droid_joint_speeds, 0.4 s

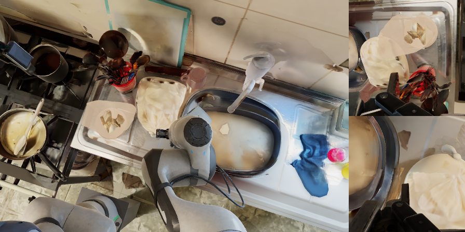R joints 14 -14 26 -152 23 149 3, 351 55 333, 9 21 -97, -31 94 17, 63. L joints 0 -18 28 -95 -2 68 26, 332 434 694, -10 -23 -97, 0 97 -24, 88. Camera 186 -1 1368, 22 7 -97, 30 -95 0

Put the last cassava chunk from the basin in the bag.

[-0.06, -0.02, -0.08, -0.22, 0.01, 0.22, -0.05, 0.28, 0.00, 0.00, 0.00, 0.00, 0.00, 0.00, 0.00, 0.00]
